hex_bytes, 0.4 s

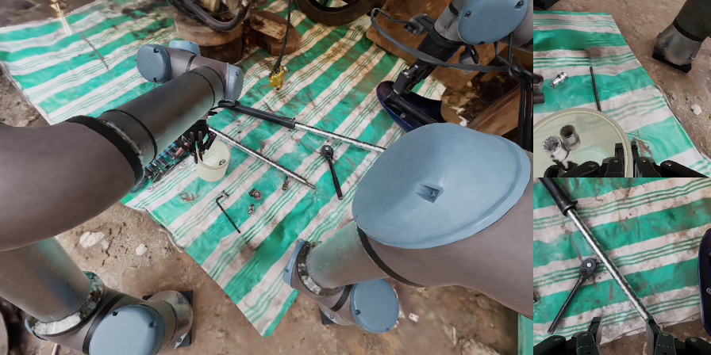R 418 441 487, 0 100 0, 84 0 54, 48. L -181 624 348, 2 78 -63, -88 -29 -38, 9. Camera 766, 6 91 42, 100 -7 0

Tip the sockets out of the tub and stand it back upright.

80080080080080080073C77A84780B89282A877FF9
